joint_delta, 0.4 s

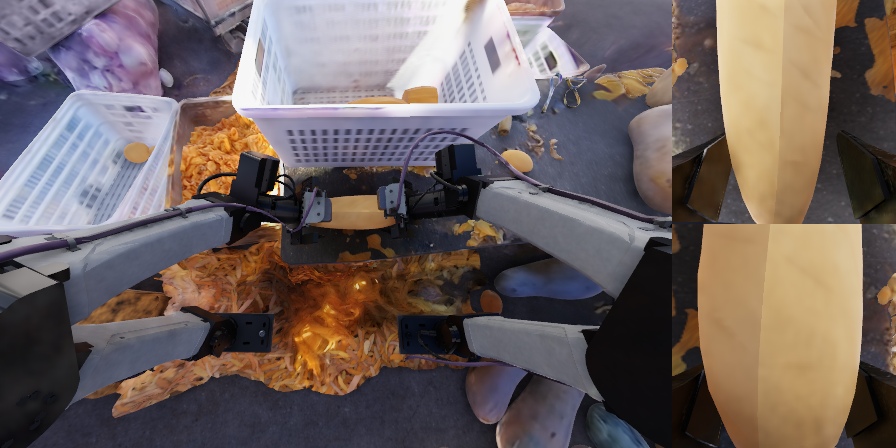R joints 5 91 44 -28 -50 -88, 279 -119 49, 10 77 -63, 97 6 24, 78. L joints -21 89 37 -2 47 59, 265 39 53, 11 -82 -56, -98 -1 -19, 87. Camera 74 1 564, 32 0 -95, 1 -100 0

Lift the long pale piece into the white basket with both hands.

R500498500504497507493 L499492489530453495499
